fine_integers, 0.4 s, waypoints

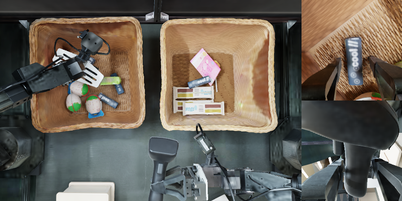R -53 9 240, -1 100 -2, -1 -2 -100, 38. L 262 234 19, 28 -2 -96, -52 -85 -13, 38. Camera 115 20 801, 5 0 -100, 1 -100 0
-5257,874,24017,-15877,-49,142,3751,26244,23352,1871,-29351,8518,-4311,3841

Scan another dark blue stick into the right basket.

-5240,871,24006,-15899,-61,152,0,26159,23556,1328,-29331,8513,-4172,0
